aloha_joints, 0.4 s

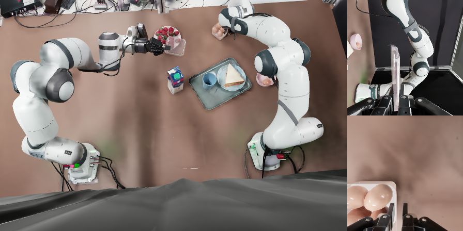R joints 10 51 -1 -74 0 125 57, 736 -394 52, 0 0 -100, -75 -67 0, 16. L joints -18 27 -11 -110 -99 98 47, 470 -2 333, -24 -96 10, 3 9 100, 9. Camera -143 3 1304, 26 -1 -97, -6 -100 -1
[-0.312, 0.475, -0.192, -1.917, -1.736, 1.708, 0.826, 0.10, 0.174, 0.895, -0.012, -1.289, 0.002, 2.187, 0.990, 0.18]

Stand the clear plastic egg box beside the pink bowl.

[-0.312, 0.475, -0.192, -1.917, -1.736, 1.708, 0.826, 0.00, 0.175, 0.896, -0.012, -1.284, 0.002, 2.183, 0.990, 0.00]
